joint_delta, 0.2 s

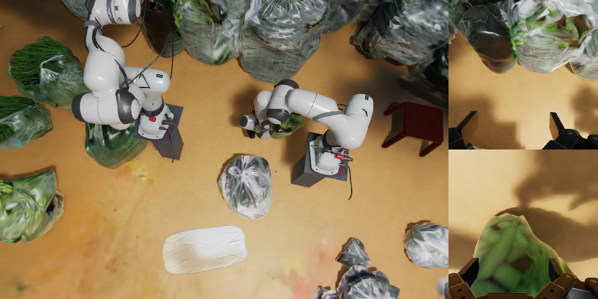R joints 78 92 -11 -90 -34 148 -12, 236 -195 122, 34 -54 -77, 86 52 2, 88. L joints 6 -65 5 -161 1 125 7, 344 527 905, 48 0 -88, 1 -100 1, 88. Camera -595 -11 1901, 32 5 -95, 20 -98 2

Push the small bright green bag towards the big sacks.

R486498486484503496496500
